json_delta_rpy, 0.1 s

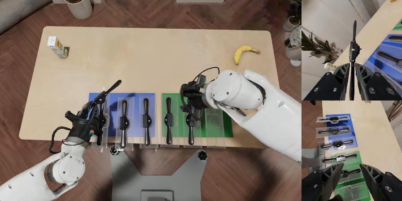R 502 -66 202, 17 39 -91, 98 -16 11, 42. L 474 279 153, 92 -8 -40, -35 -65 -67, 12. Camera 293 32 854, 29 3 -96, 7 -100 -1

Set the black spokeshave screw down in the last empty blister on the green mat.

{"right": {"position": {"x": 5.5, "y": 8.7, "z": 6.5}, "rotation": {"roll": -1.2, "pitch": 0.8, "yaw": 3.7}, "grip": 0.53}, "left": {"position": {"x": 2.7, "y": -11.9, "z": -0.4}, "rotation": {"roll": 2.0, "pitch": -1.6, "yaw": -1.9}, "grip": 0.00}}
